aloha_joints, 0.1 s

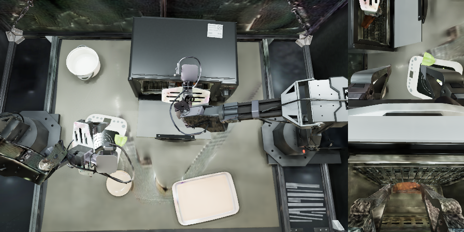R joints -3 19 16 -58 68 119, 186 -72 100, 77 -2 -64, 2 100 0, 54. L joints -31 -17 38 -136 -67 143, -10 166 181, 48 -43 -77, -84 3 -54, 55. Camera -123 -2 870, 24 -4 -97, -1 -100 4
[-0.540, -0.299, 0.666, -2.373, -1.164, 2.501, 1.00, -0.053, 0.330, 0.283, -1.009, 1.192, 2.084, 0.97]

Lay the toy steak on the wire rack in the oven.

[-0.540, -0.299, 0.666, -2.373, -1.164, 2.501, 1.00, -0.088, 0.347, 0.286, -1.032, 1.151, 2.075, 0.23]
